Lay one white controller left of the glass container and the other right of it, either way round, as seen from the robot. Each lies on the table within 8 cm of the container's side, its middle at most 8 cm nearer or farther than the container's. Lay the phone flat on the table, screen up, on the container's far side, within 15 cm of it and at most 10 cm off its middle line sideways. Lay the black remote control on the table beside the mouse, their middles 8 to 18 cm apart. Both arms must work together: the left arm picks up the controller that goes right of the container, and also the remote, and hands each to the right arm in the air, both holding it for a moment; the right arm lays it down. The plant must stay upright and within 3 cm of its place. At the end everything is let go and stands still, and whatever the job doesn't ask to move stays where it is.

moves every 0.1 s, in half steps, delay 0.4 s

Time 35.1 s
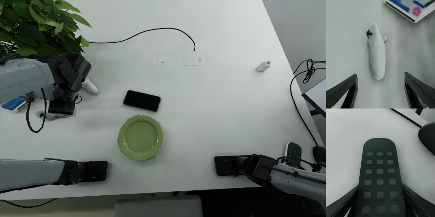C571 R630638236538563568589496454055 L398620292432573495490498599068

R485496517511502506490 L494496493
R489496515509502504490 L499498494
R494496509507500503490 L499500496
R497496507 L501500496
R500494502
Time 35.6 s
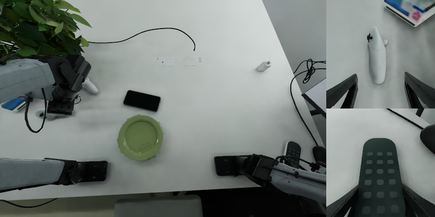C571 R629638237539560570588498453055 L396619292430571494490498599068

R502494502
R504496499
R504496497
R504498497
R504498497
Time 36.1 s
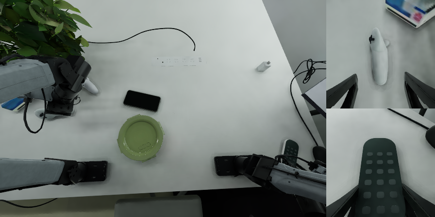C571 R628638239537559572588501453055 L396619291429570493490500599068

R505498497
R504500497
R504500497
hold
hold
R502500498498502500526
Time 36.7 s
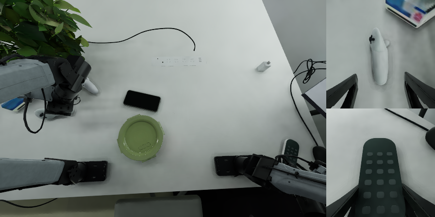C571 R628638239537558572588501453055 L396619291429570493490500599068

R502500498498502500526
R502500498498500500523
hold
hold
hold
R499486496 L492526500
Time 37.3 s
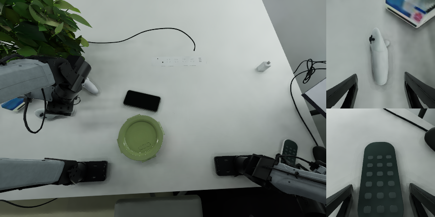C571 R628638239538558572588501453079 L396619291429570493490500599068

R496474493 L485550497
R494476493 L486546501
R489476496 L484550509
R484478499503498505500 L483548518
R485476499 L482550512
R487482498 L486538513
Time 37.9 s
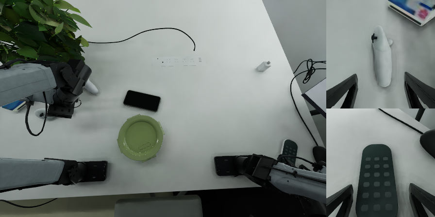C571 R629635238539558571588499452079 L395623288429570492489501599068

R486484501 L489530517
R486486501 L489528517
R488486500 L488528511
R488488500 L487526509
R488490500 L487524509
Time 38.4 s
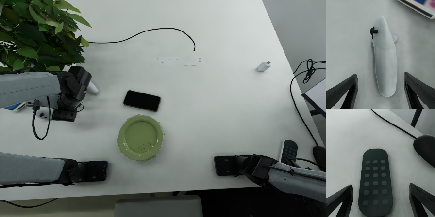C571 R629631237540558571587500452079 L393630288430571491489501599068

R488490500 L487522509
R489490498 L487524509
R489492498 L489518508
R490496500 L492514510
R490500502 L491508508
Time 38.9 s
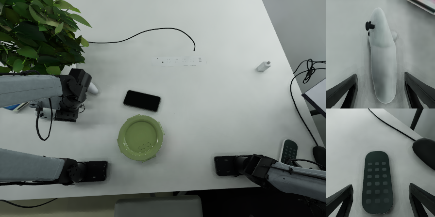C571 R628628236539557572588500452079 L391635288430571492489500599068

R490502502 L493506507
R490502500 L493506506
R490502500 L493506506
R492502500 L493504506
R496502499 L495500503
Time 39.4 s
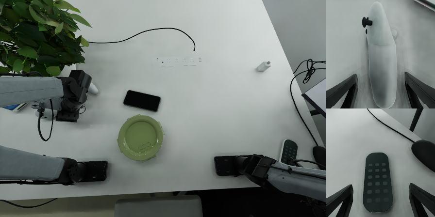C571 R628627236540557572587501452079 L391637289430571493490500599068

L496498503
hold
hold
hold
hold
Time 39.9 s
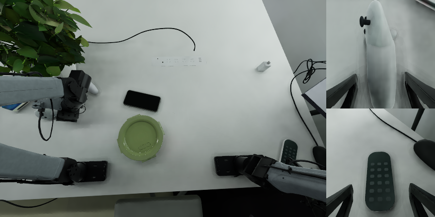C571 R627627236538558572588501453079 L390638289430571493490500599068

L500500500500502500460
L500500500500502500460
L500500500500500498460
L502500500500500498465
L502500498500500498465
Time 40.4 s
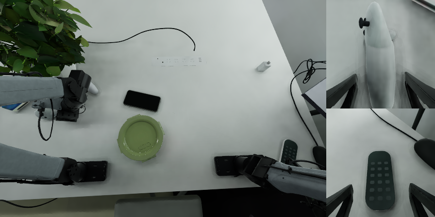C571 R627627236538558572588501453079 L390637289429571493490499599059

L502500500500500498465
R497496505498500500500 L504496499
R495490507494498501500 L504490501
R486484521491494504500 L511478502
R476480533490492510500 L515466501
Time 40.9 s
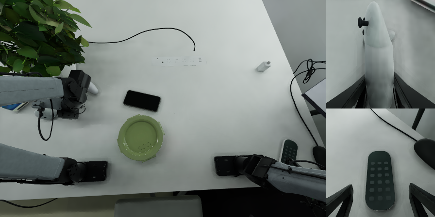C571 R627627236538558572588501453079 L390637289429570493490499600036

R460474555488488521500 L522448506504500499490
R447472570486488529500 L526434509506500501490
R434474579485488538500 L539432510507508503490
R430476578484490544500 L546436505505514503490
R431482571485494548492 L557450501502524508490
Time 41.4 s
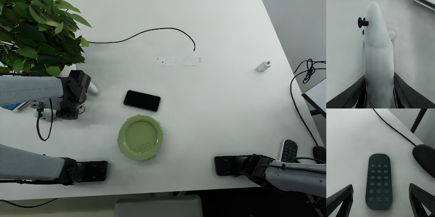C571 R627623238537563568590494457079 L390636288430571492490502599036

R439482561483496548492 L564458501502530512490
R451478551480498543500 L568466504505536515490
R457476548479500539500 L564468501506536517490
R460476545479500535500 L559468498506536519490
R462476544478500531500 L557466501508536519490
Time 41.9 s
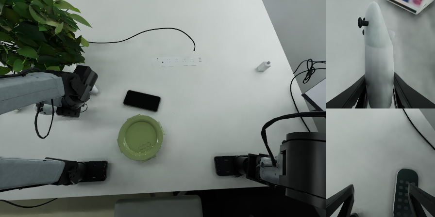C571 R616615254515575564596504473074 L399627290429570502502499600036

R464472546475500530500 L558464503508538521490
R467472550475500528500 L556464505508538519490
R466470554473500528500 L556464505510538518490
R465468556473498528500 L556464505510538518490
R460464565471496528500 L558464504510538520490
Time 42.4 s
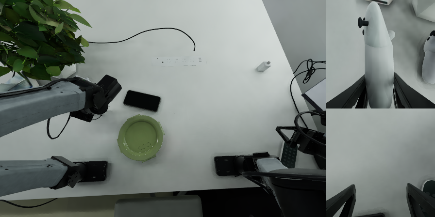C571 R605608267491584553596521484072 L417624292428565525532499595036

R457460570469494529500 L560464506510540520490
R447462568469496527500 L563462510510542520490
R437466560470498522500 L566462511508544521490
R420474539476504513500 L570462514508544521490
R411478524483510506500 L577462517510546518490
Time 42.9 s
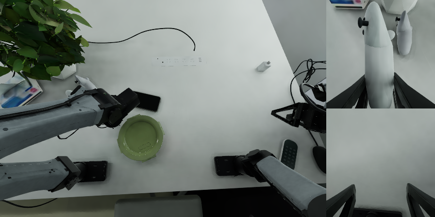C571 R597601279472588538594534491072 L429621292433559544554499584036

R408484517486514501500 L582462520513546516490
R410484518489516498500 L586462521513546516490
R413488526489518496500 L588460523515546513490
R415492534491518494500 L590458522515546513490
R414488540494520493500 L592456522515548511490
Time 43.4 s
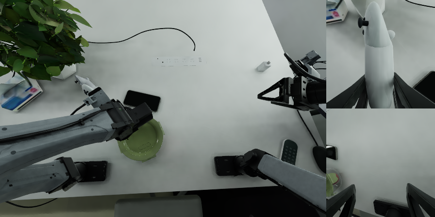C571 R580594288460589522590542493072 L442618292443553563576506565036

R411484545498520492500 L594454522515548511490
R404482550498520492500 L592454520516548509490
R396482552496520493500 L587456517516546509490
R383482557496522493500 L583460516516544509490
R373482557496522493500 L585458515516540507490
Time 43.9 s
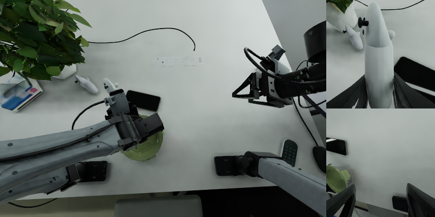C571 R559591288462592512591539490072 L457616293459548578591513539036

R366480556498522492500 L587456515515540505490
R366482554498522492500 L586456513515540503490
R375484550499520494500 L586456511513540502490
R384488544497518495500 L589456508512542500490
R405492536496516493500 L589456508509540496490
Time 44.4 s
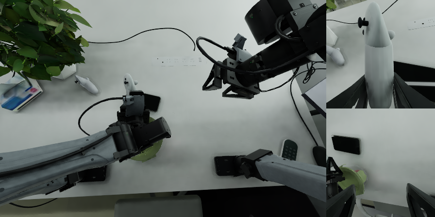C571 R534587292467594506593534486072 L471614294479544587597522512036

R420496529496514493500 L585458505509538494490
R441500522499512494500 L577460505508532490490
R453504520499510494500 L568462502508528490490
R467506517501508494500 L555468501506522489490
R471508518501506496500 L547470501505518487490
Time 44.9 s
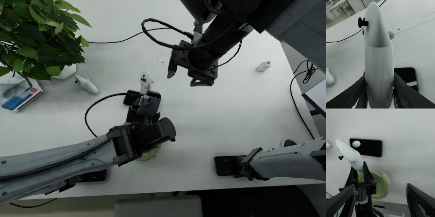C571 R508582299470595503593530480072 L483611296497540591594532488036

R480512514503504495500 L539474500505512485490
R487512515504504497500 L535474499505508483490
R487510515505504497500 L531474500505506483490
R487510517506502499500 L529476500505506483490
R485510517506502499500 L529476500504504481490
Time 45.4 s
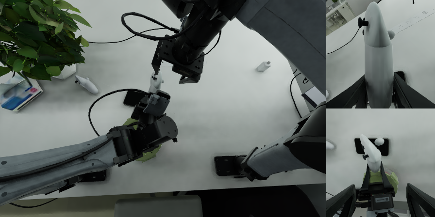C571 R502581300472596502593528476072 L489609296507540591591536478036

R486512519506502499500 L529474500504504481490
R487510517 L524476499505504483490
R489506515 L518480500505502485490
R492500510 L513482502504500489490
R495496505 L507486503503500493490
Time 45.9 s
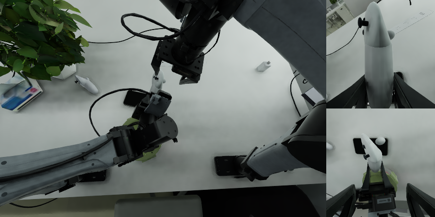C571 R503582300473596501593526475072 L490609296508540591591535477036

L502492502
L502492502
L500494502
L500494500
L500494500
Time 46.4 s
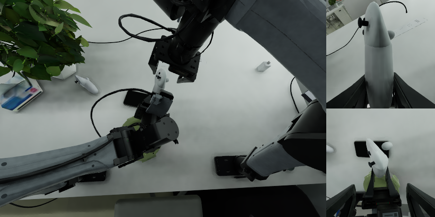C571 R501583301474596504593526475072 L492607296512538592592530476036

L500496500
hold
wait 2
R494526499
R486552501
R480574502
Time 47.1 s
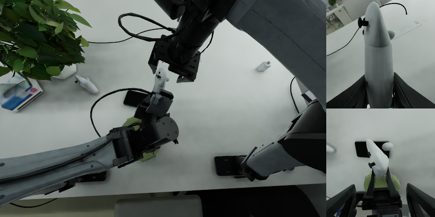C571 R501583302473596504593527475072 L492606296512537592593529476036

R478568504
R478550511505500505500
R480538512506502507500
R484532509505502505500
R487528507
R491524504
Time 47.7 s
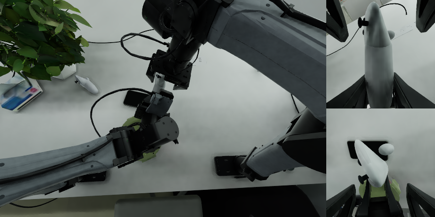C571 R499594301476597501594524475072 L493606296512537592593529476036

R493524504
R496526501
R498528500
R498530500
R500528500
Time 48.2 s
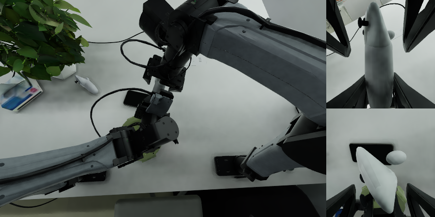C571 R495599302473596503593527476072 L493606296512537592593529476036

R502524500
R502518500
R504516497
R505516497
R505516497
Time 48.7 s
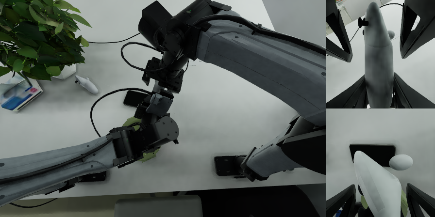C571 R494602303472596504593528476072 L493606296512537592593529476036

R505512497
R504506499
hold
hold
hold
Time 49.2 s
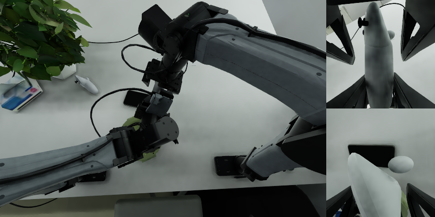C571 R494603302473596504593527475072 L492606296512537592593529476036

hold
R500500500500500500460
R500500500500500500460
R500500500500500500460
R498500500500500502461
R498500500500500502461
R500500500500500502461
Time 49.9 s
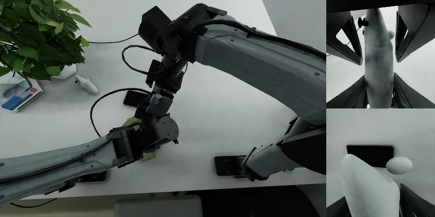C571 R495604302474596504593526475046 L492606296512537592593529476036

hold
hold
L502496502
L504496501
R502496502 L504496501
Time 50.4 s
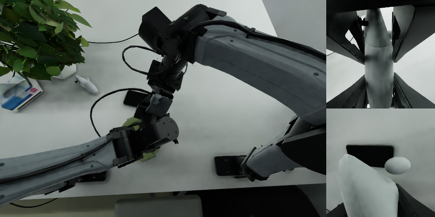C571 R495604302473596503593527475039 L492607296511537592592530476036

R500496502 L504496501
L502496502
R502496502 L504496501
R500496502 L504496501
L502496502
L502496502
L502496502
L504496501
L502496502500500498527
L502498502500500498527
L502498500500500498524
L493512495497500505500
L487522495496500511500
L485522495496500511500
R501496506 L485518489496500509500
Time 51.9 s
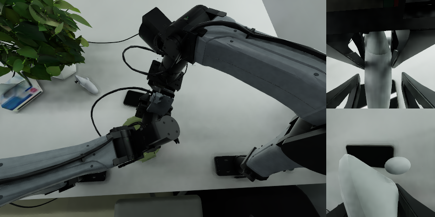C571 R495604302473596504593527475039 L494604297513535593594526477061

R504492511 L484512483496500509500
R509488523 L484502471497500507500
R513482534 L484494460
R517482533498498498490 L474492460498494502500
R521494522493496497490 L460496465498488500500
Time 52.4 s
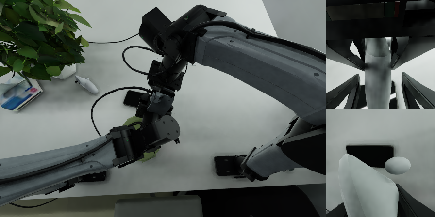C571 R495604302473596504593527475039 L494604297513536592593527476061

R525510491488494492490 L436500488496478499500
R529518470484492491490 L420502506495470497500
R535534442480492490490 L393504528494458493500
R544546417473494487490 L372508542494450491500
R552548395471494486490 L359510549494444489500
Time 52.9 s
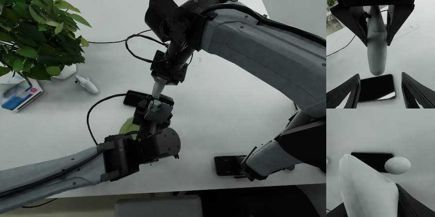C571 R498601308473596506593528474039 L492601289514536592593526475061

R551540390471496490490 L357512548494444489500
R547540382469496490490 L358516545492444489500
R541542381467498490490 L360518543492446489500
R527544384469504496490 L365524540490448490500
R517542384467510499490 L375530536489450486500
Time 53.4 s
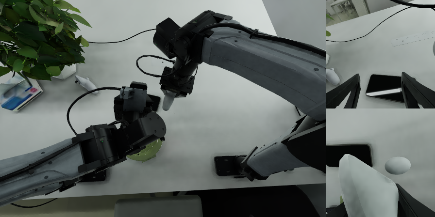C571 R507611297484598492595513473039 L473598297493538592599516501061

R504540389470516504490 L390550529487452486509
R491538398471520508490 L401564526489452484509
R488542419475520507490 L409578525487452484505
R486546440479518508490 L413580524489452484500
R484544462485514507490 L423570522492454483500
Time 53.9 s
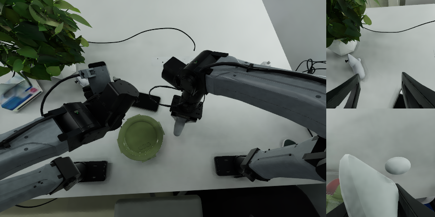C571 R517622275492596474596500472039 L446599307463542583592508538063

R485542475489508506490 L433560524496458482500
R486534482491504504490 L448546523499466484500
R491532484490502502490 L457540519499472486500
R496528482490502500490 L472532512500480488500
R500522482489502498490 L482526510498484490500
